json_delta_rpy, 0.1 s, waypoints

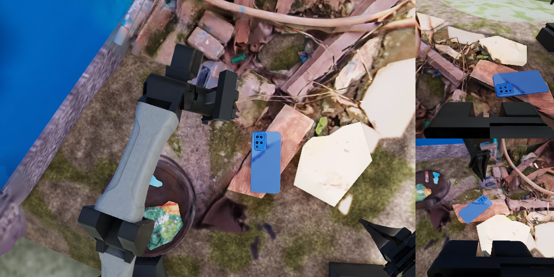R 250 -219 262, 50 53 -68, 72 -70 -1, 0. L 474 29 132, -17 -83 -53, -98 15 9, 10. Camera 420 37 760, -1 9 -100, 0 -100 -9

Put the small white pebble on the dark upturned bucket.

{"right": {"position": {"x": -0.3, "y": 0.3, "z": 0.0}, "rotation": {"roll": -0.2, "pitch": 0.2, "yaw": -0.2}}, "left": {"position": {"x": -2.1, "y": 2.0, "z": -0.5}, "rotation": {"roll": -0.1, "pitch": 0.2, "yaw": 0.4}, "grip": 0.12}}
